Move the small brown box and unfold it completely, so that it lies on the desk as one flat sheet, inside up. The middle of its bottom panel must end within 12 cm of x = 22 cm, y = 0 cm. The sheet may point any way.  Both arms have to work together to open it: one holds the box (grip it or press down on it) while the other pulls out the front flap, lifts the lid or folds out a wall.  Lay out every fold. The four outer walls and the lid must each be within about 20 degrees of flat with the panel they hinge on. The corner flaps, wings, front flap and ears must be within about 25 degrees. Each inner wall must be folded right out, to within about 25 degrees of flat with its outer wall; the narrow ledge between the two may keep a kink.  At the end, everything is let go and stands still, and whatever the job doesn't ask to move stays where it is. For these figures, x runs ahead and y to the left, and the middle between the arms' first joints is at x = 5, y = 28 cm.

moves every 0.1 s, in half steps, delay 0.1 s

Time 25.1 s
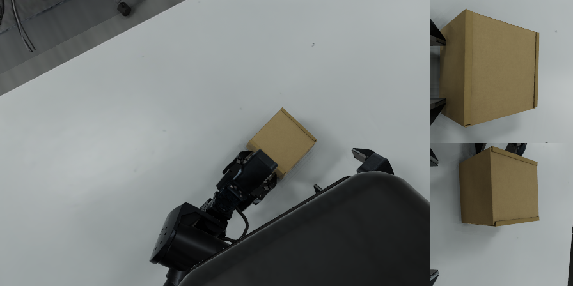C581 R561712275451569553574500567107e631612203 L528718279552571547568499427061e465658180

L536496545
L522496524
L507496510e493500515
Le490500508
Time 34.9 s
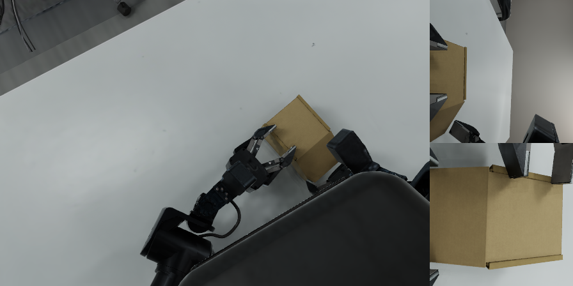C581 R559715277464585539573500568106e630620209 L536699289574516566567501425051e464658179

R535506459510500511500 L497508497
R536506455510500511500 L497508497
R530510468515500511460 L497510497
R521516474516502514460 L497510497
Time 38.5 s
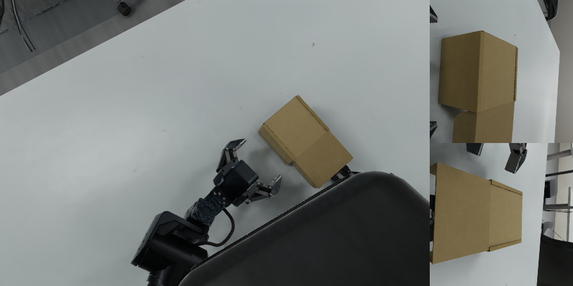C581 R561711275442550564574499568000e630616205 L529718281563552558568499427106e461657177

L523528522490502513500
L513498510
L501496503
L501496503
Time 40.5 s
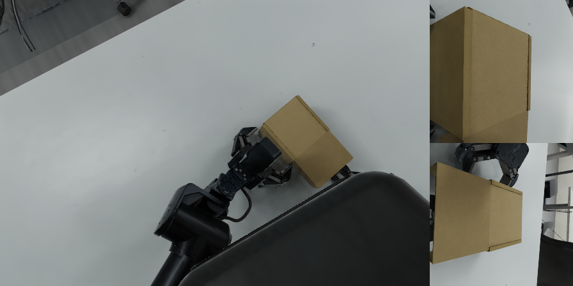C581 R561711275442550564574499568000e630616205 L537721289562557554565500424106e466659188

L510500511
L505500504
L502502501500500500494
L500502500500500500494
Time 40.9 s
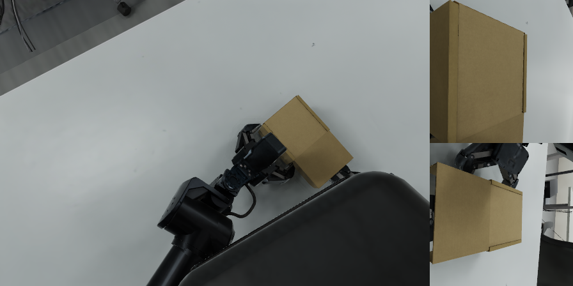C581 R561711275442550564574499568000e630616205 L538721290562557553565501424105e465659191

L500500500500500500488
L502500501500500500488
L502500501500500500488
L500500500500500500494
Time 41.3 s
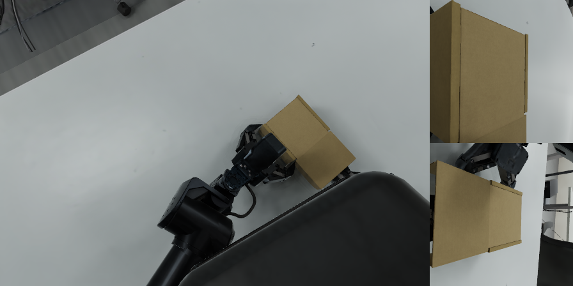C581 R561711275442550564574499568000e630616205 L538721290562557553565500424099e466659191

L500500500500500500494
L500500500500500500494
L500500500500500500504
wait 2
R499470497499502502500
R500440496499506502500
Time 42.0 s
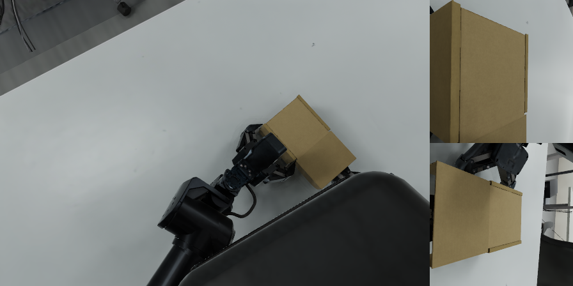C581 R560709275442550564574500567000e631614204 L538721290562557553565500424099e466659191

R494418504
R487412514
R481428522
R481450522
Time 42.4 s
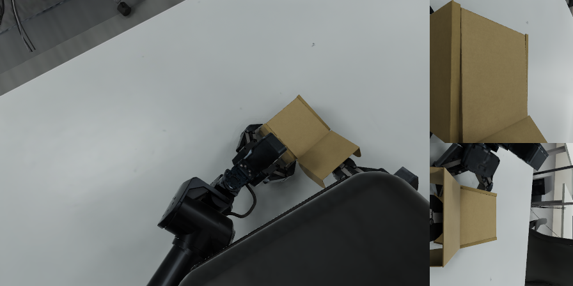C581 R558693277443550565576500565000e634606203 L538721290562557553565500424099e466659191

R480460524
R479460526
R477466531
R473472534499500497500
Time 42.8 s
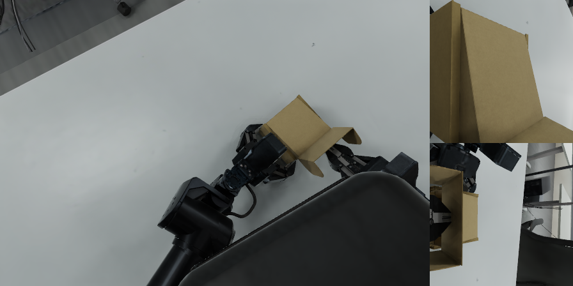C581 R554687282443551565576501565000e635604204 L538721290562557553565500424099e466659191

R472472538499500497500
R469468538498500499500
R456476552497500497500
R441478570497498497500
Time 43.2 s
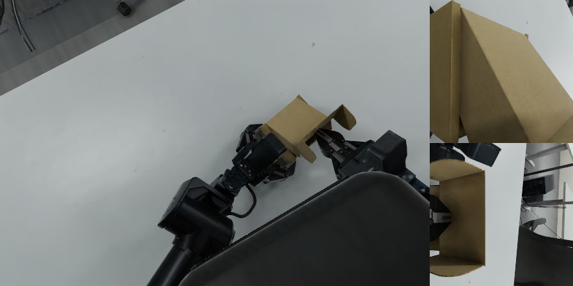C581 R548684289446556563576500565000e634611208 L538721290562557553565500424099e466659191

R432480579497498497500
R433486582496498494500
R432496579493498492500
R434502580491500491500
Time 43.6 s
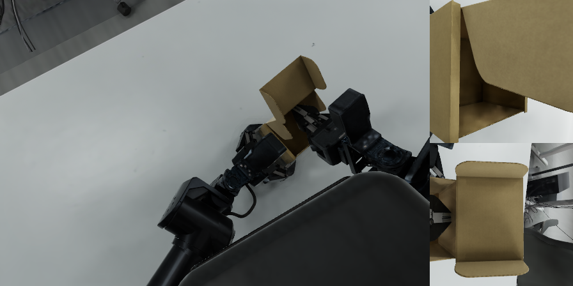C581 R537686301450565557575501566000e626631220 L538721290562557553565500424099e466659191

R439512575490500489500
R442522572486500487500
R438512577485500489500
R433498583487502490500
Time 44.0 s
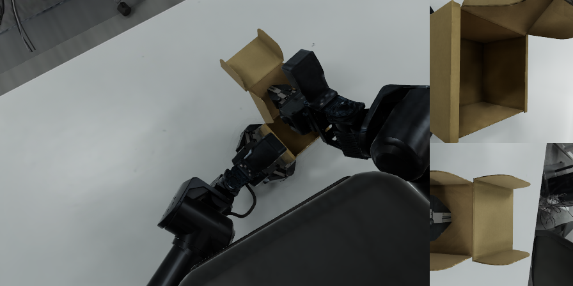C581 R526693315460579546575500566000e606652239 L538721290562557553565500424099e466659191

R449496562492502494500
R466502535496500498500
R489508510e496500527
R497502503e508498515
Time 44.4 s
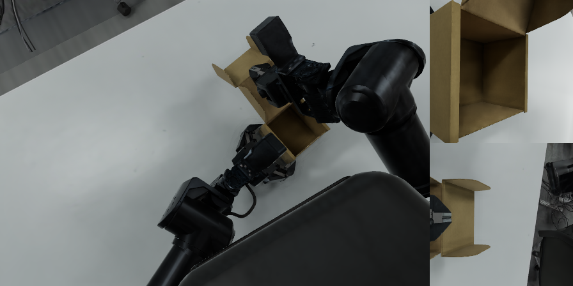C581 R520693320462582543575501566000e594657249 L538721290562557553565500424099e466659191

R504500506
hold
hold
hold
R504470495 L500500500500500500514
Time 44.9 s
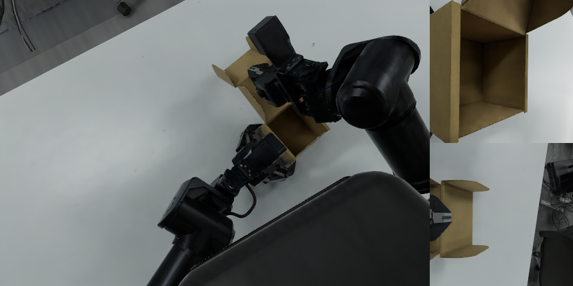C581 R520693321462582543575500566000e595657251 L538721290562557553565500424099e466659191

R509442491 L499500502500500500508
R508424497 L499500502500500500507
R519426502
R540448510506482505500e604450557 L473480478
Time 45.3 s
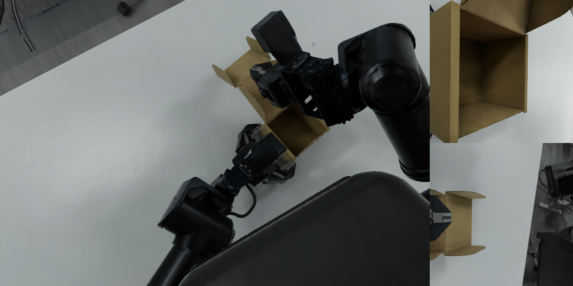C581 R521681318461582543575501566000e602653257 L538721290562557553565500424106e464659189

R559472516510462511500e688394552 L446458455e437486451
R581488516514452509500e714350533 L455438464495498506460e447486467
R583496506514446509500e687330510 L484422486490500511460
R586498500513442510500e650330490 L507402503490502511460
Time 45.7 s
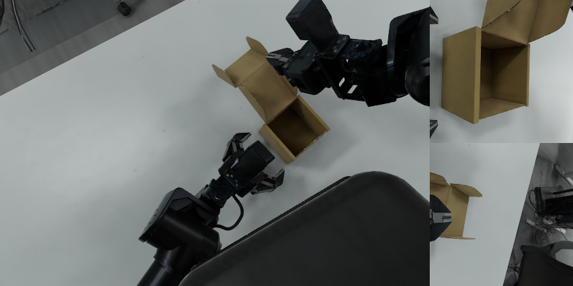C581 R530676323442573536556504583000e626635262 L531711284560562550565499424079e458658187

R586502491511442510500e607354475 L502404505491500514471
R586510489508444506500e567394469 L517430517492500512484
R585516493505454504500 L528460526492502512493
R560528486499458513500 L530476530491502514500
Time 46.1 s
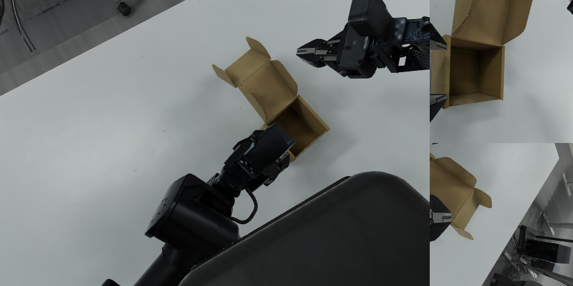C581 R544673322424564514518499598000e643615260 L533698286553572545565499424051e461658196

R538540476494456517500 L530478530489500515500
R529546467492456516500 L520486518494500508500
R524542472494456517500 L508492510
R523540475494456517500 L496504500
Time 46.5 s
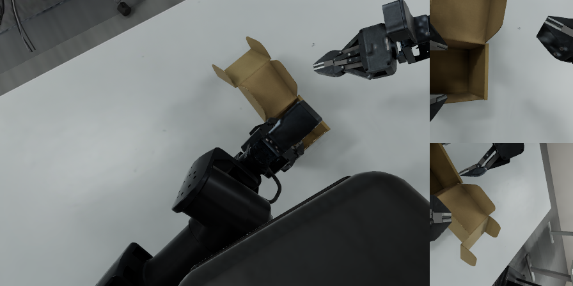C581 R550680315416552484483503599000e642615262 L537695289549577541565500424051e467658206

R521538479494456517500
R516534479495456520500 Le488496508
R513532482496458522500 Le488496508
R511532481496458522500 L495500502
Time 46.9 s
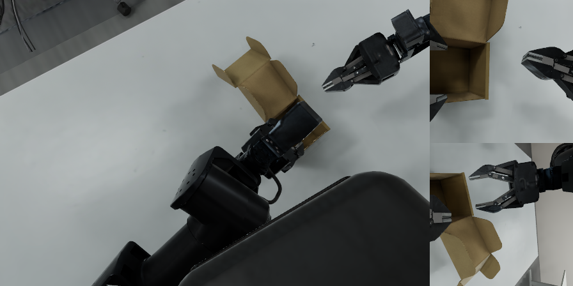C581 R556688308421539453450503587000e633626269 L537695289548577541565500424051e466658207

R508532482496456522500
R498518495499476513500
R487504509
R496498505
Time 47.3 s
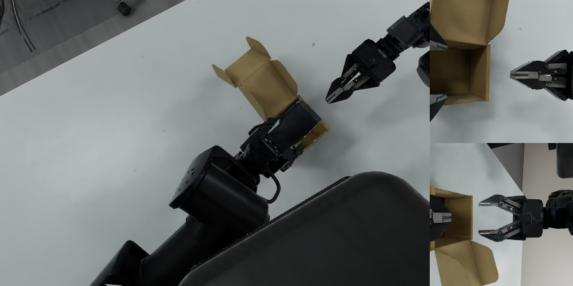C581 R557691306428531438435499576000e623636273 L537695289548577541565500424051e466658207

hold
hold
hold
L518524517494502508500
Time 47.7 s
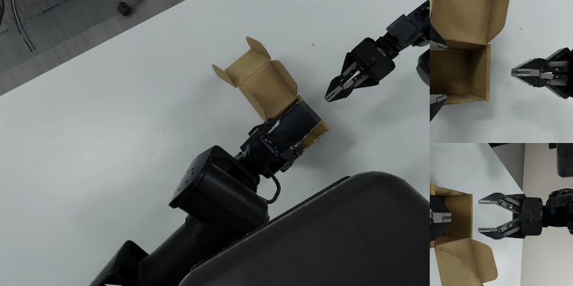C581 R557691306428531438435499576000e623636273 L537695289548577541565500424051e467657209

L536548532488504516500
L534556527489504515500
L515562516490500513500
L502558505493500510500
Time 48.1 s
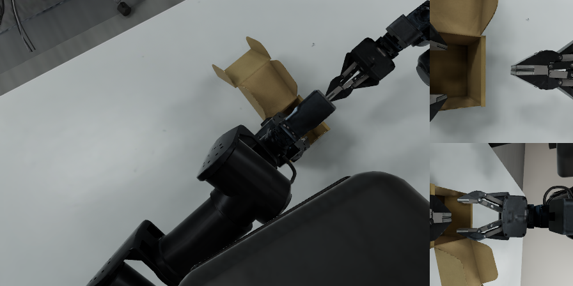C581 R557691306428531438435499576000e623636273 L544707292542585533564498423051e471655217

L491540514498500508500
L499522502
L498506504
L501498503500500500540
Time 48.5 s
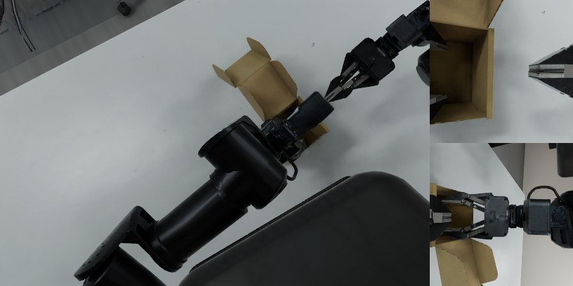C581 R557691306428531438435499576000e623636273 L542712294539586532564500423051e470653222

L502500501500500500540
L502500501500500500540
L502500501500500500526
L502500501501500498514
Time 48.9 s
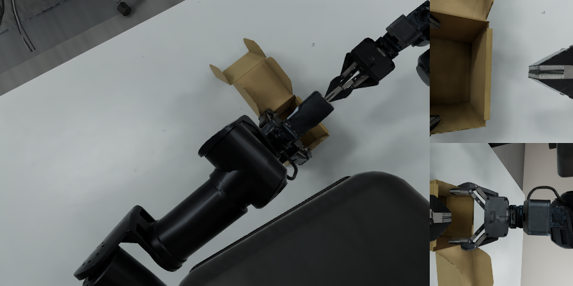C581 R557691306428531438435499576000e623636273 L542712294538587532564500423099e470653222

L502498501501500498508
hold
hold
hold
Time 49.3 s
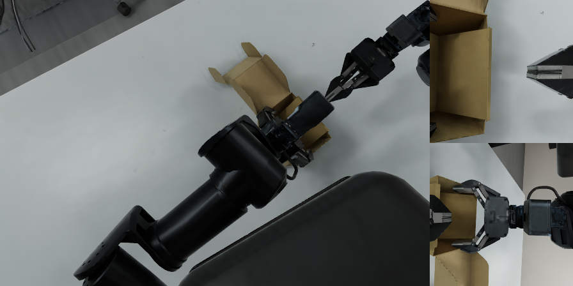C581 R557691306428531438435499576000e623637272 L542712294539586532564500423103e470653222

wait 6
R472510474497502501500
R443520447
R459528455
R487528481e489508506
R498516499e495500511
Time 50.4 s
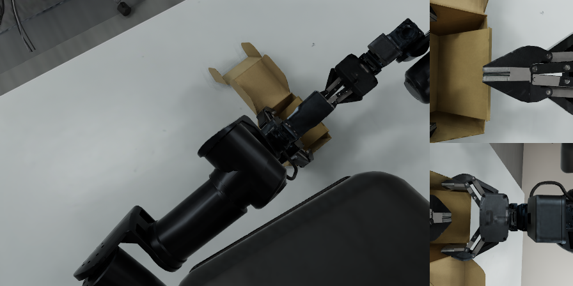C581 R550697299427530438436500576000e622638270 L542712294539586532564500423103e470653222

R499504502
hold
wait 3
R500502500
hold
